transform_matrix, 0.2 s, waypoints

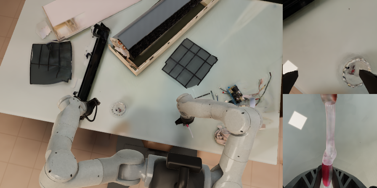R 268 -89 49, -27 -21 -94, 59 -81 2, 11. L 243 467 159, 21 -15 -97, 76 -60 26, 79. Camera 87 158 1306, 25 5 -97, 18 -98 0
right matrix: 0.762 0.590 -0.266 0.268 0.550 -0.807 -0.213 -0.089 -0.341 0.016 -0.940 0.049; gripper: 0.011
left matrix: 0.615 0.761 0.205 0.243 0.789 -0.595 -0.155 0.467 0.004 0.257 -0.966 0.159; gripper: 0.079

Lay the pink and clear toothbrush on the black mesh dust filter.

right matrix: 0.671 0.724 -0.159 0.314 0.681 -0.687 -0.253 -0.090 -0.292 0.061 -0.954 0.062; gripper: 0.000
left matrix: 0.615 0.761 0.205 0.243 0.788 -0.596 -0.154 0.467 0.005 0.256 -0.967 0.159; gripper: 0.080
